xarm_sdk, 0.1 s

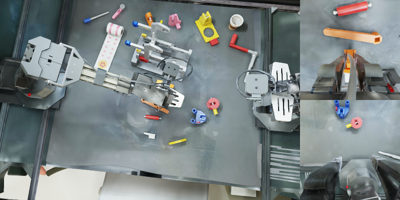R -36 -281 244, -1 25 -97, 100 2 -1, 50. L -11 -7 43, 26 -2 -97, 22 97 4, 12. Camera -196 22 919, 19 1 -98, 9 -100 1
right.set_servo_cartesian([-35.7, -281.3, 243.7, -179.5, -14.4, 91.1])
right.set_gripper_position(720)
left.set_servo_cartesian([-10.7, -6.7, 42.7, 177.7, 14.8, 166.5])
left.set_gripper_position(166)

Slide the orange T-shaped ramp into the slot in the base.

right.set_servo_cartesian([-35.6, -281.4, 243.5, -179.5, -14.3, 91.1])
right.set_gripper_position(722)
left.set_servo_cartesian([-9.0, -11.8, 49.9, 179.0, 15.0, 167.1])
left.set_gripper_position(0)
